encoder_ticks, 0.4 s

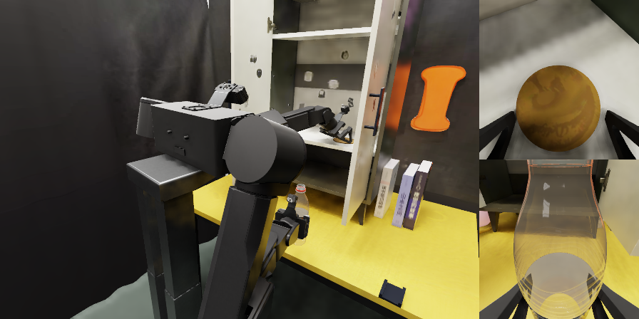R joints 22 3 18 -116 5 -4 12, 446 -83 167, 96 23 -14, 24 -97 1, 59. L joints 75 7 -31 29 28 -1 -55, 863 -7 352, 67 -27 -69, -38 -93 -1, 99. Torso joints 40. Base. Camera -249 -508 663, 65 68 -34, 72 -69 0
2293,2077,2258,734,2107,2003,2186,59,2899,2131,1698,2383,2367,2038,1427,99,40,0,0,2048

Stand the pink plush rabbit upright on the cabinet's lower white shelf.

2293,2077,2258,734,2107,2003,2186,48,2865,2109,1701,2518,2367,2078,1328,100,40,0,0,2048
